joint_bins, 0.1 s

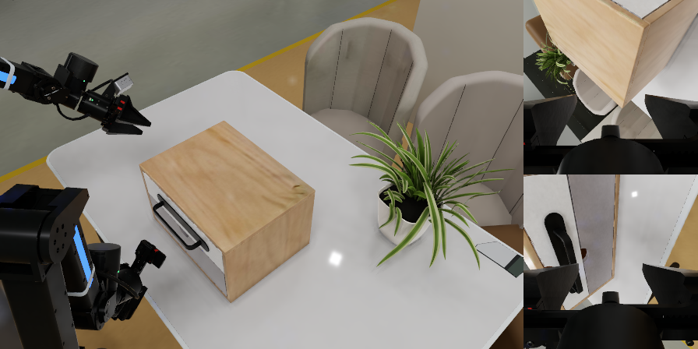R joints 43 103 10 51 18 -62, 245 -87 146, 69 30 -66, -70 2 -71, 84. L joints 3 97 53 1 40 -29, 423 180 283, 60 -58 -55, 1 70 -72, 83. Camera 58 -623 956, 49 51 -71, 72 -69 -1

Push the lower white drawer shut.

done
